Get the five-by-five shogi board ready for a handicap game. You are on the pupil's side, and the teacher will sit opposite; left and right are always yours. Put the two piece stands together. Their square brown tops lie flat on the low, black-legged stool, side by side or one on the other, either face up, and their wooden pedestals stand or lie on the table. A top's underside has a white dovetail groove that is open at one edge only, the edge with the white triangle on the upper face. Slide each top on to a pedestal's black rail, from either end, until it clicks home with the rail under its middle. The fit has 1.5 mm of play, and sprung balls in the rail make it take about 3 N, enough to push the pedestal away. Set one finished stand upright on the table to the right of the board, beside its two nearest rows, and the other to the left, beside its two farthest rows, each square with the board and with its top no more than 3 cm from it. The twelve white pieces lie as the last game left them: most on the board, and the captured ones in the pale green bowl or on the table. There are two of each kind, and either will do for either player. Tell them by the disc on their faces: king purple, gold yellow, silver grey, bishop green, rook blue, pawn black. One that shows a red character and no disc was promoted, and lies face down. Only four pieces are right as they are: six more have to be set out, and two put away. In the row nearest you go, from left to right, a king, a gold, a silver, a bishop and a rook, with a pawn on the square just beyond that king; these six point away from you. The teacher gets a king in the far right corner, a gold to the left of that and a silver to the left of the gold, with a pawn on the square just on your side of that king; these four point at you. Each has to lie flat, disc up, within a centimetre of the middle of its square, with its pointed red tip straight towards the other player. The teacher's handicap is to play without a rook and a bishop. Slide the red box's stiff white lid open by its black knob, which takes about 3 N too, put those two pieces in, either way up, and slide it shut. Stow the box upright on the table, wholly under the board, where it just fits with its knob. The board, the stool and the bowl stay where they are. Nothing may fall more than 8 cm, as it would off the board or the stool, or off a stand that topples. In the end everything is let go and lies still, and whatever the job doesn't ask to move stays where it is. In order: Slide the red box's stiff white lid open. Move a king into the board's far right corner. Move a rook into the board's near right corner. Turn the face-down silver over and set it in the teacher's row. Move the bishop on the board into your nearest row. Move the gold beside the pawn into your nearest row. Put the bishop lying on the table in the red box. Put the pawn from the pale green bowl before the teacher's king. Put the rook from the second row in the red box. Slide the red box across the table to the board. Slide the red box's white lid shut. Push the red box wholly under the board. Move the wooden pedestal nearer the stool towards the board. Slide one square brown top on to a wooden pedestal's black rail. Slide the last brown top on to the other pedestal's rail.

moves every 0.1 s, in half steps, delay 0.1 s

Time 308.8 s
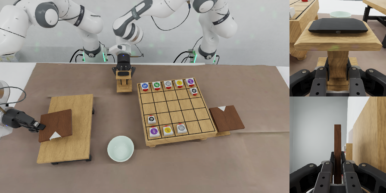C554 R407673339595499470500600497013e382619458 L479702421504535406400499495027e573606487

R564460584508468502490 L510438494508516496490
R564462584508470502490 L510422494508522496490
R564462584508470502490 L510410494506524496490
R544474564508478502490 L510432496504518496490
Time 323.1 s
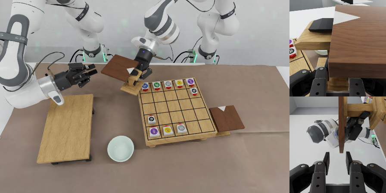C554 R454649401589493546506600503024e400599471 L491670394459538417410501544027e602589496

R548512570496504510484
R556510554496506510500
R546510532496504510500
R534508518496504508500
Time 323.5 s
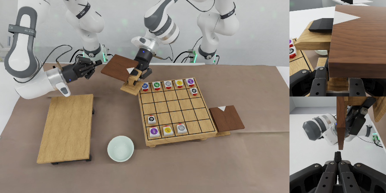C554 R459649411589494545505600503001e404594478 L491670394459538417410501545027e602589496

R520506506496504506500
R514504500498504506500
R512504498498504506500
R510504498498504506500
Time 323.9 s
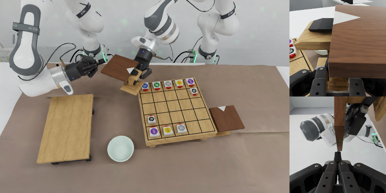C554 R461650413589495545504600503001e406592480 L491670394459538417410501544027e602589496

R510502490
R510500484
R508498486
R504498488
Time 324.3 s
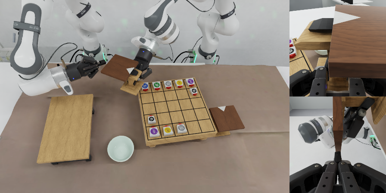C554 R462650412590497543502600502001e406592481 L491670394459538417410501544027e602589496

R512498484
R524498480
R534498476
R538498474
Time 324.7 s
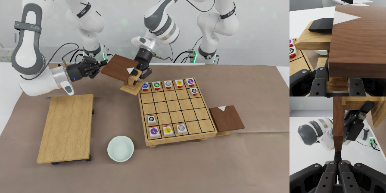C554 R464650411590498543502600501001e407592481 L491670394459538417410501544027e602589496

R542498470
R546498466 L496498504
R554498464 L492498508
R560500460 L488498512
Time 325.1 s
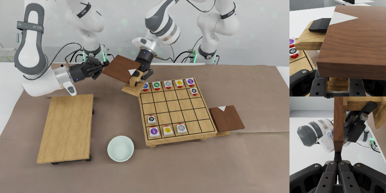C554 R467650409591498542502600500001e408592480 L493670392461538416410501543027e602589495

R562500458 L484498516
R562500458 L478496520
R560502458 L474494526498506502490
R554504460 L468492528498508502490
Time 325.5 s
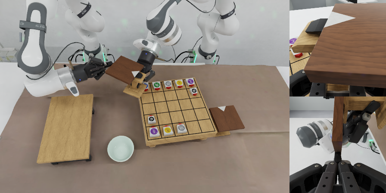C554 R471649408591499542501600500001e409592480 L495671390462539416409501541027e602589495

R554504460 L464492532498508502490
R556504460 L462490534498508502490
R560502458 L460490534498508502490
R564502458 L458490536498510502490
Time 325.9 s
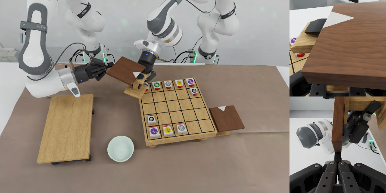C554 R472649407590499543501600500001e409592479 L496671389463539416409501540027e602589495

R564502460 L456488538498510502490
R562502462 L454488540498510502490
R560502466 L452488542498512502490
R558502466 L450488542496512502490
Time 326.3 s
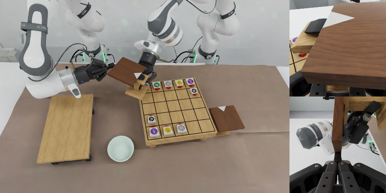C554 R473650406591500542500600500001e409593479 L497671388464539415408501539027e602589495

R558500468 L450486542496512502490
R558500468 L448486542496512502490
R556500468 L448486544496512502490
R556500468 L448486544496512502490
R556500468 L448486544496512502490
R556500468 L448486544496512502490
R556500468 L448486544496512502490
R556500468 L448486544496512502490
R556500468 L448486544496512502490
R556500468 L448486544496512502490
R500500500500500500500 L448486544496512502490
L448486544496512502490
L448486544496512502490
R506500498 L452486540496512502490
R510502496 L458486534496510502490
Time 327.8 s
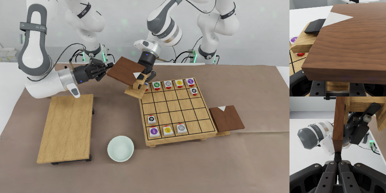C554 R472649406591499542501600501001e408593479 L496671390463539416408501540027e602589495

R514504496 L460486532496510502490
R514504496 L460486532496510502490
R514504496 L460486532496510502490
R514504496 L460486532496510502490
R514504496 L460486532496510502490
R514504496 L460486532496510502490
R514504496 L460486532496510502490
R496500494500496506500 L460486532496510502490
R478498492500492510500 L460486532496510502490
R462496490502488514500 L460486532496510502490
R450494486502486518500 L464488528496510502490
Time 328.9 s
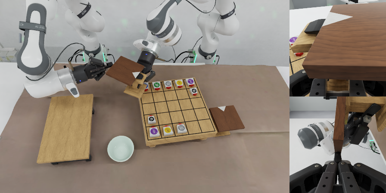C554 R470649407590499543500600501001e408592479 L495671391462539416409500541027e602589495

R460496480502490516500 L474490520496508500490
R472498482504492510500 L488492506
R498504480504494506500 L504498492
R514508476504494506500 L508502490
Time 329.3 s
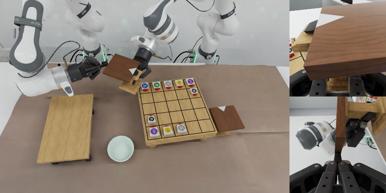C554 R466647406589504545496600500001e408592479 L490670395459538417410500545027e602589496

R526510472504494506500 L510502492
R538510466504494506500 L508502492
R548510462504494504500 L508504494
R556512460504494504500 L504504498
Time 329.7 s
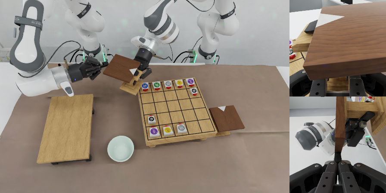C554 R467647406589505545494600500001e408592479 L490669394459537417411502545027e602589496

R560512458504494502500 L502504502
R558510456506496500500
R552510456506496500500
R544508458506498500500
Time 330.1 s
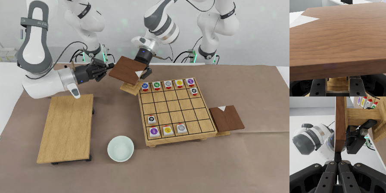C554 R474648404588507547493600499001e409593477 L491670394459537417411502545027e602589496

R538508460
R528506464
R526506466
R526504466
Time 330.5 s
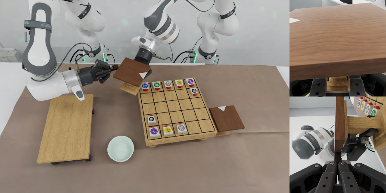C554 R478649402588507547493600499001e410594476 L491670394459537417411501545027e602589496

R530504464
R534504462
R534504464
R532504466 L496500504
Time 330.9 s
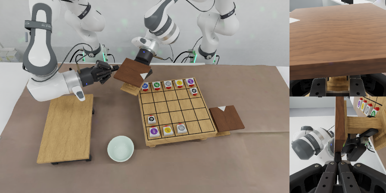C554 R479649401588507547493600499001e410594475 L491670393459538417410501544027e602589496

R530504468 L494498506
R528504470 L494498506
R528504470 L492498506
R528504470 L492498508
R528504470 L492498508
R528504470 L492498508
R528504470 L492498508
R528504470 L492498508
R528504470 L492498508
R528504470 L492498508
R528504470 L492498508
R528504470 L492498508
R500500500500500500500 L492498508
L492498508
L492498508
L492498506
L494498506
L494498506
L494498506
L494498506
L496498504
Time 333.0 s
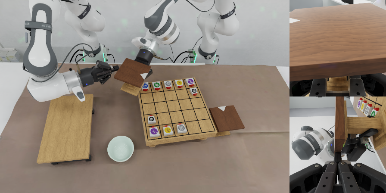C554 R479649401588507547493600500001e410595475 L491670393459538417410501544027e602589496

L496498504
L496498504
L496498504
R482498506 L496498504
R460498516 L496498504
R434506526 L496498504
R412514532
R410520536 L512500488
R412524540 L520500478500494500490
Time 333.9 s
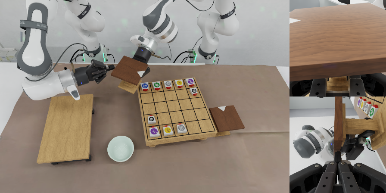C554 R472649403589506545494600500001e408594476 L488670397457538418412501547027e601589496

R422524540 L522502476500494500490
R432522540500494502500 L520502480500494500490
R442520536500494502500 L514502486
R450516534500494504500 L506502494
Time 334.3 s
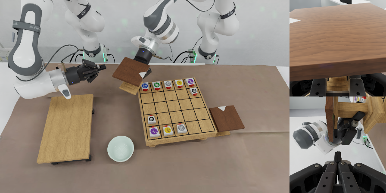C554 R462652406589505545494600500001e406594477 L490670394458538417411501545027e602589496

R456514530500494504500
R460512530500494504500
R462510528500494502500
R462510528500494502500
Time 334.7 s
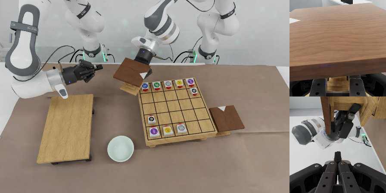C554 R458654407589506545494600500001e405594478 L491670394459538417411501545027e602589496

R460510528500494502500
R460510526500494504500
R466508524500494504500
R472506522500494502500
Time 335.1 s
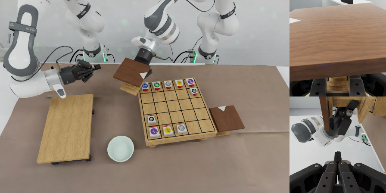C554 R456655408589506545494600499001e405594478 L491670394459538417411501545027e602589496

R478504522500494502500
R480504522500494502500
R480504520500494502500
R480504520500494504500
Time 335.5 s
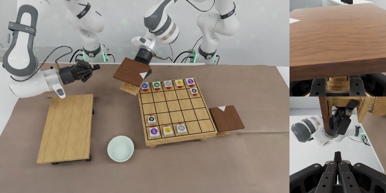C554 R455655409589506545494600499001e404593478 L491670394459537417410501545027e602589496

R482502516
R488500510
R494500506
R498500502
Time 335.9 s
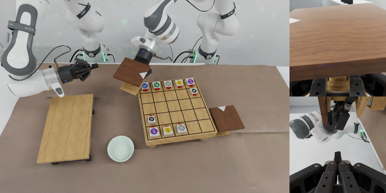C554 R453655411588507547492600499001e404593479 L491669394459537417410501544027e602589496

hold
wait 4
R500500500 L494488496500490500490
R500502502 L486474492500482498490
L466474486498470496490
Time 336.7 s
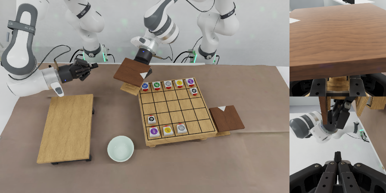C554 R452655411588507547492600499001e404593479 L491669393462538416409501541027e601589496

L446476482496462496490
L428486476496456496490
L416498472498454496490
L412514464500454496490
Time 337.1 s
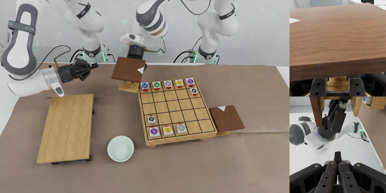C554 R453655411588507547492600499001e404593479 L488665393483537409402505520027e596591494

L412526458500454496490
L430552458500464500490
L448576462500474502490
L466580468500484502490
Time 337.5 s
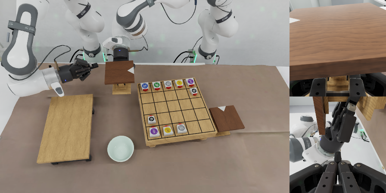C554 R452655411588507547492600499001e404593479 L479670391506536407401510498027e582601485

L482578472500490506490
L490572478496494508490
L494560482494498508490
L494560482492500508490
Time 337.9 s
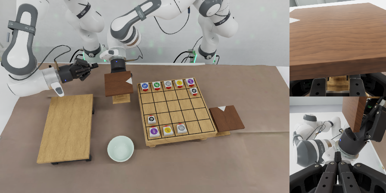C554 R452655411588507547492600499001e404593479 L478686390512540409401512492027e574609479

L494564484490502508490
L494558484488504508490
L496556484488504508490
L496546484488504506490
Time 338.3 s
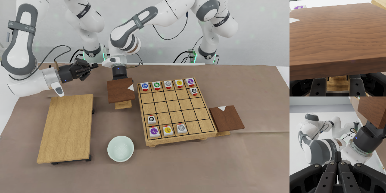C554 R452655411588507547492600499001e404593479 L479698390513541410401511491027e572613477

L494532484488504506490
L494522484488506506490
L494514486488506508490
L494510486488506508490
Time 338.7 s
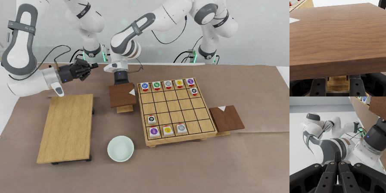C554 R452655412588507547492600499001e404593479 L481707390514541410401512490027e570616475

L494506486488506508490
L490498486488506508490
L488492486488506508490
L486488486488506508490
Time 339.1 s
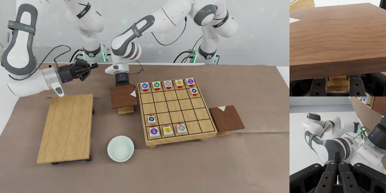C554 R452655411588507547492600499001e404593479 L482710390514541410401512490027e569616475

L486486486490506506490
L486492484490506506490
L488498484490506506490
L488500488492504506490
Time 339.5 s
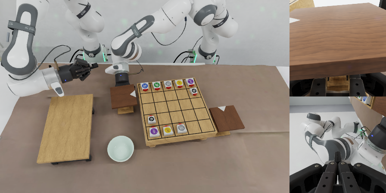C554 R452655411588507547492600499001e404593479 L481709390513540409401511490027e569617475

L488506490492504506490
L488508490492504506490
L488504488492506504490
L488502490494504504490
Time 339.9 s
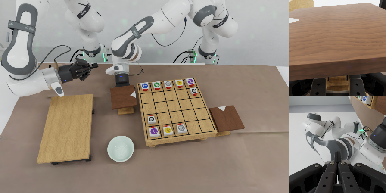C554 R452655411588507547492600499001e404593479 L481711389513539409401510490027e569617475

L490502490494504504490
L490502490494504504490
L490502490494504504490
L490502490494504504490
L492502492496504504490
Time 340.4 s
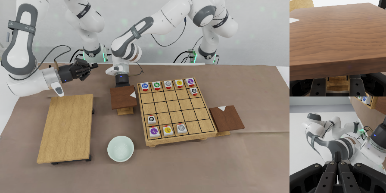C554 R452655411588507547492600499001e404593479 L481711389512537408401510491027e568618475

L492500496
L494500498
L494500498
L496498498
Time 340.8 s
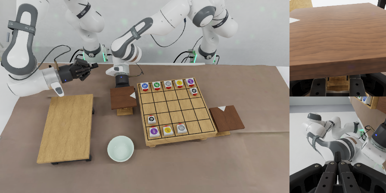C554 R452655412588507547492600499001e404593479 L480711388511536407401508492027e568618474

L496498498
hold
hold
hold
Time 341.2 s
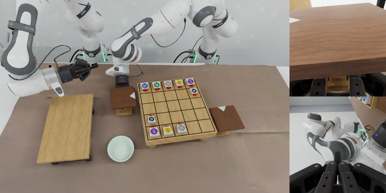C554 R452655412588507547492600499001e404593479 L480711388510536407401508492027e568618474

hold
hold
hold
R500500500500500500540 L502498500500498500524
R500500500500500500540 L502498500500498500524
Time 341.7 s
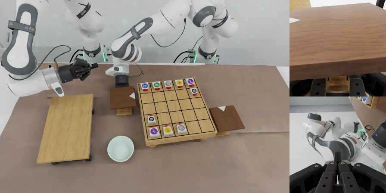C554 R452655412588507547492600499001e404593479 L480711388510536407401508493027e568618474

R500500500500500500540 L502498500500498500524
R500500500500500500540 L502500500500498500518
R500500500500500500540 L504502502502500498505
R500500500500500500540 L506504504
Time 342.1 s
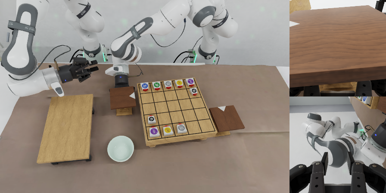C554 R452655412588507547492600499043e404593479 L479710388510536407401507492051e568618474

R500500500500500500539 L506504504
R500500500500500500527 L506504504
R500500500500500500515 L506504504
L506504504
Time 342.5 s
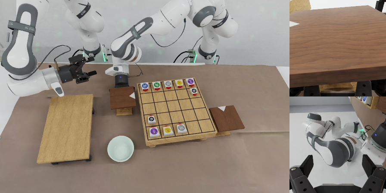C554 R452655412588507547492600499087e404593479 L479710388510536407401507492051e568618474

L506504504
L504504504
L504502502
hold
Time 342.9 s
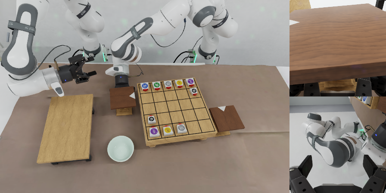C554 R452655412588507547492600499088e404593479 L480711388510536407401508493051e568618474

hold
hold
hold
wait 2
L498490526
